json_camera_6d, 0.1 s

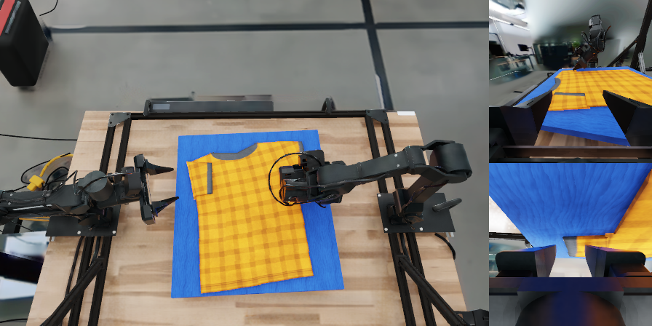R 188 6 1006, -5 -39 92, -100 10 -2, 36. L -199 58 917, 96 -18 19, 24 90 -35, 80. Camera 1019, -1 -44 -90
{"right": {"position": [0.188, 0.006, 1.006], "rotation": [0.080, 0.915, 0.396, -0.995, 0.095, -0.018], "gripper": 0.036}, "left": {"position": [-0.199, 0.058, 0.917], "rotation": [0.108, -0.386, -0.916, 0.241, 0.904, -0.352], "gripper": 0.080}}

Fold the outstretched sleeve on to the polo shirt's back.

{"right": {"position": [0.188, 0.008, 1.011], "rotation": [0.082, 0.916, 0.394, -0.995, 0.095, -0.015], "gripper": 0.036}, "left": {"position": [-0.199, 0.058, 0.917], "rotation": [0.109, -0.385, -0.916, 0.240, 0.905, -0.351], "gripper": 0.080}}
